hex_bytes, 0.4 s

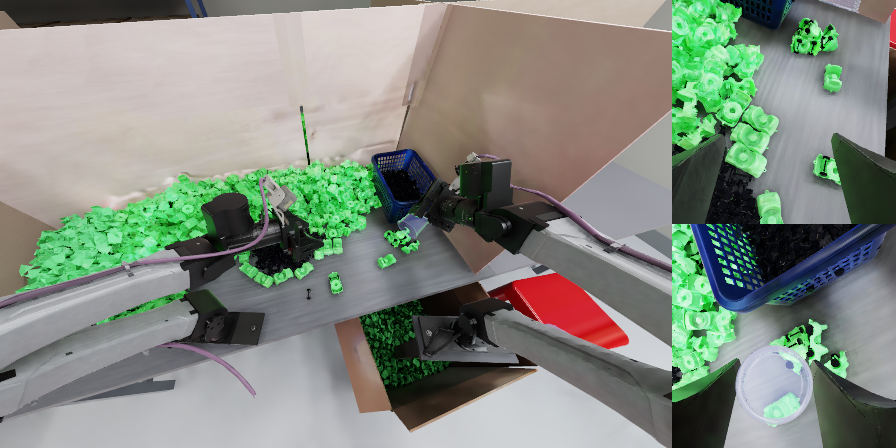R 235 413 350, -11 62 78, 88 43 -22, 56. L -72 410 286, 84 26 47, 52 -18 -83, 87. Camera 569, -1 79 61, 100 2 0

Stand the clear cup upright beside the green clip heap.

71365279D8F15DCB0F6109C48F2959670A608DE000
